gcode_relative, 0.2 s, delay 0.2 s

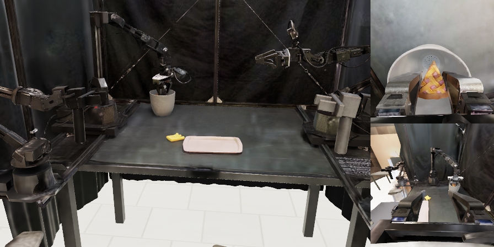R 12 -172 317, 4 100 -1, 100 -4 -3, 63. L 243 246 90, 1 0 -100, -95 31 -1, 35. Camera -1334 -58 532, 93 12 -34, 12 -99 0

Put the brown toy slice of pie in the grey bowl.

T2 G91 G1 X-0.2 Y0.1 Z-4.1 A0.0 B0.0 C0.0 S0.0
